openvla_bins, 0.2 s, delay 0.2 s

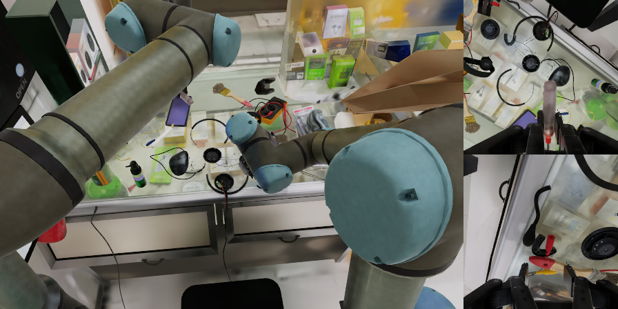R 167 38 952, 47 32 82, -46 -71 54, 49. L -138 -171 804, -8 53 84, -76 51 -39, 16. Camera 831, 0 -60 -80

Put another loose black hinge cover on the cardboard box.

128 131 132 128 128 128 145 128 128 129 128 128 128 0
